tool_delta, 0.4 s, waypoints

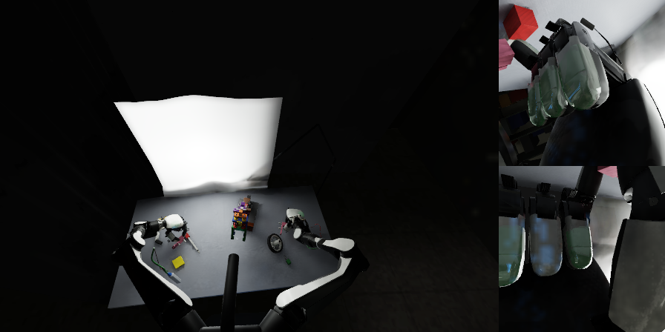R 227 1140 473, -69 71 14, -27 -7 -96, 20, tips 44 93 64, 48 50 72, 19 76 -1, 32 72 -13, 47 73 -29. L -379 1155 401, 40 77 -49, 66 12 74, 20, tips 15 -94 65, 20 -50 71, 9 -76 -4, 27 -74 -14, 44 -77 -30. Camera 1200, 1 78 63, 100 -1 0

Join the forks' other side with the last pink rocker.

R409578535476492507480t500500500 L411602498473496457480t500500500
